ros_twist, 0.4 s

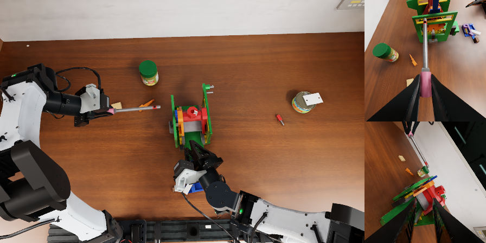R 233 7 145, 88 43 -19, 41 -50 76, 31. L 350 254 158, 14 -68 -72, -99 -8 -11, 18. Camera 67 31 785, 36 0 -93, -2 -100 -1

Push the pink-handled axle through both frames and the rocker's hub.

right_twist: {linear: {x: -0.001, y: 0.000, z: -0.006}, angular: {x: 0.09, y: 0.04, z: -0.06}}
right_gripper: {position: 0.031}
left_twist: {linear: {x: -0.013, y: -0.023, z: -0.026}, angular: {x: -0.02, y: 0.05, z: 0.01}}
left_gripper: {position: 0.000}
